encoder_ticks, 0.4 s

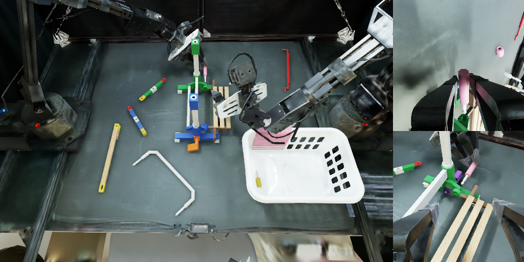R joints 20 13 35 -81 69 135, 62 -68 125, 82 44 -37, 48 -88 1, 59. L joints 41 29 11 -67 37 4, 234 -10 45, -15 -71 -69, 1 -69 72, 11. Camera -399 -5 674, 50 2 -87, 1 -100 -2
2277,2198,2444,1131,2836,3581,59,2509,2383,2173,1281,2466,2098,11

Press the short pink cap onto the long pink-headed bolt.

2277,2198,2444,1131,2836,3581,60,2503,2373,2189,1271,2460,2104,0
